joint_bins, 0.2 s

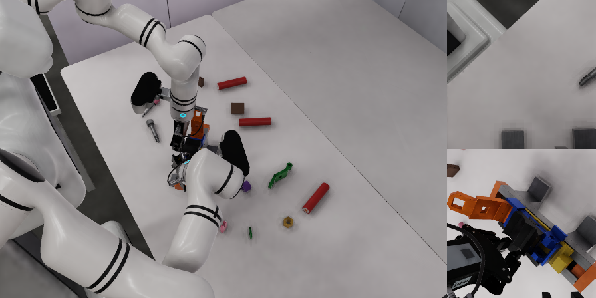R joints 29 91 -118 -93 -100 -67 -139, 272 -50 126, -1 61 -79, -11 -79 -61, 25. L joints -91 -110 150 38 88 80 -11, 319 39 99, -9 12 -99, 71 71 2, 19. Camera 115 -540 935, 29 50 -82, 86 -51 0

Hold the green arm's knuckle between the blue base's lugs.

123 119 132 118 119 136 113 95 130 143 126 148 126 132 113 75
